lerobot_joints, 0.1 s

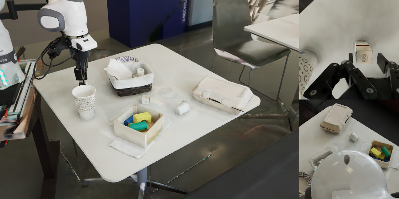R joints -1 0 -18 -164 -2 165 -7, 333 -112 67, 0 0 -100, 18 98 0, 53. Camera 428 -1177 684, 15 81 -57, 99 -17 1
{"j1.pos": -1.1, "j2.pos": 0.3, "j3.pos": -17.8, "j4.pos": -164.5, "j5.pos": -2.3, "j6.pos": 165.0, "j7.pos": -7.1, "grip.pos": 60}

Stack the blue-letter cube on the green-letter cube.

{"j1.pos": -2.9, "j2.pos": -13.2, "j3.pos": -17.6, "j4.pos": -160.7, "j5.pos": -8.5, "j6.pos": 145.5, "j7.pos": -1.8, "grip.pos": 59}
